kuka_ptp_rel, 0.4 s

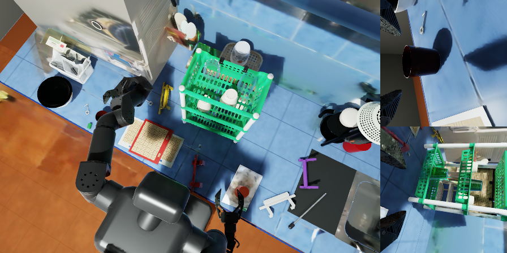R joints 59 -12 -11 -116 -9 -30 25, 251 -232 161, 90 40 -16, 42 -90 10, 76. L joints -77 27 -143 -39 30 70 -83, 315 545 90, -66 37 -65, -49 -87 0, 92. Camera 124 -81 1435, 24 12 -96, 46 -89 0

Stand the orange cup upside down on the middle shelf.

R: PTP_REL {A1 -2.02, A2 -3.69, A3 -1.44, A4 12.04, A5 -9.74, A6 -2.52, A7 -0.44}
R: GRIP(76.0)
L: GRIP(92.0)
